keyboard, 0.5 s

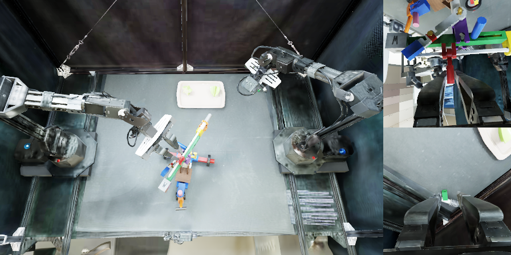R 291 856 594, -3 100 9, -71 -9 69, 23. L -30 722 232, 62 70 -35, 54 -7 84, 12. Camera 974, 1 91 42, 100 -2 0

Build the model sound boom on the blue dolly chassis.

R> d17 f12 w15 q4 x1 L> x12
